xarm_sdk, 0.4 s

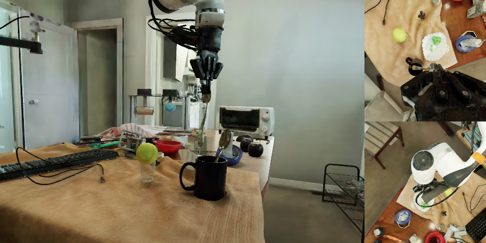R 675 70 283, 0 2 -100, 100 4 0, 7. Camera 168 -389 252, 67 74 -10, 74 -67 4
arm.set_servo_cartesian([674.6, 69.9, 283.2, 179.8, -1.3, 92.5])
arm.set_gripper_position(69)

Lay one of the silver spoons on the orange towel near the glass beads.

arm.set_servo_cartesian([656.1, 119.3, 270.7, 178.0, 7.1, 110.0])
arm.set_gripper_position(0)
